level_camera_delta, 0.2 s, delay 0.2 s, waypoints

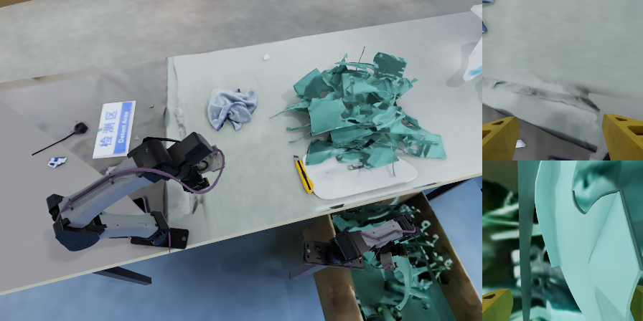R 774 1310 211, 75 56 -36, -62 78 -9, 79. L -118 699 360, 22 90 39, 39 28 -88, 60. Camera 961, 1 87 50, 100 -1 0

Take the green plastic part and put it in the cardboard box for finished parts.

R460480520500500498501 L501500499500499500499
